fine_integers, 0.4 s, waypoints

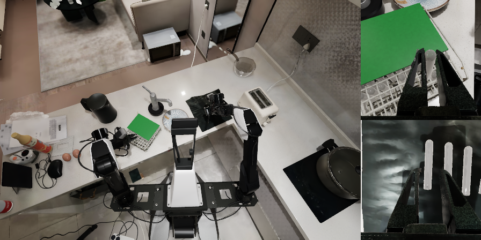R 486 -182 68, 53 22 -82, 37 -93 0, 20. L 267 272 149, 50 -76 -42, -83 -55 -1, 10. Camera -96 26 1042, 46 -1 -89, -2 -100 0
48614,-18243,6785,-28371,-5449,-8938,1968,26720,27206,14931,20138,-10897,12937,1039

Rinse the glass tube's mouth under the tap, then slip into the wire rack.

48597,-18238,6787,-28372,-5462,-8930,2240,26840,27394,13671,20146,-10772,12907,0
